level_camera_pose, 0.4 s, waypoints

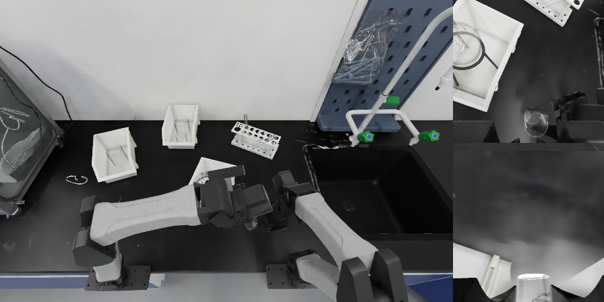R 81 727 262, -42 91 2, 23 13 -96, 40. L 39 611 243, 18 82 55, 97 -24 5, 22. Camera 812, 0 78 62, 100 0 0
R520682316458591502523513404040 L510653311518582555597476505022

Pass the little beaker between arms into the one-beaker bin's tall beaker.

R521682316459591504523515404000 L513661309513584553598480507022
